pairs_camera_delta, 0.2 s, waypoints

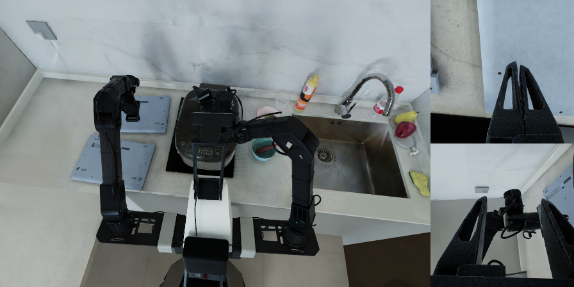R -67 -181 847, -52 -64 57, 16 58 80, 45. L -368 -113 1096, -3 46 89, -1 -89 46, 0. Camera 988, 2 -47 -88

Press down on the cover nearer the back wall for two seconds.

R: position x=+0 y=+0 z=+0 rotation rx=+0.0 ry=+0.7 rz=+0.2 grip=+1 | L: position x=+0 y=-2 z=+0 rotation rx=+0.3 ry=+0.2 rz=+0.0
